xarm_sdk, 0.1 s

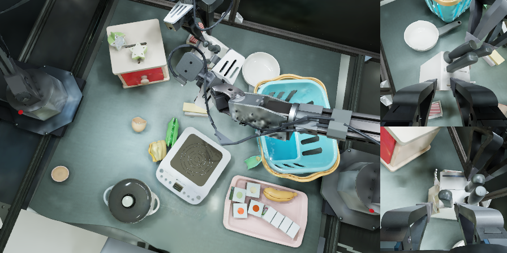R 188 22 126, 64 41 -64, 77 -34 55, 29. L 270 54 137, -23 -55 -81, -90 43 -4, 20. Camera -119 -10 719, 22 6 -97, 27 -96 1
right.set_servo_cartesian([187.8, 21.9, 126.3, 139.7, -32.5, 90.5])
right.set_gripper_position(393)
left.set_servo_cartesian([269.7, 53.9, 136.7, -177.3, -36.1, -117.0])
left.set_gripper_position(275)

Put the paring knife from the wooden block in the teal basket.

right.set_servo_cartesian([191.6, 25.3, 124.7, 139.6, -32.7, 90.2])
right.set_gripper_position(372)
left.set_servo_cartesian([268.0, 56.4, 129.3, -178.4, -35.4, -116.6])
left.set_gripper_position(270)
